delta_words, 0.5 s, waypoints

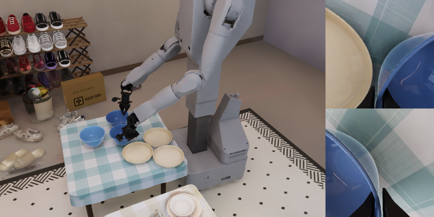R -286 1275 1798, -13 95 -29, 41 31 86, 10. L -223 1272 1499, -22 95 22, -67 -31 67, 10. Base. Camera 1343, 0 56 83, 100 0 0

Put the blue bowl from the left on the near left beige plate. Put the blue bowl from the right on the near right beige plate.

R right 0 tipaway 0 close 10 L left 3 up 2 away 2 tipaway 0 close 10 B500500500
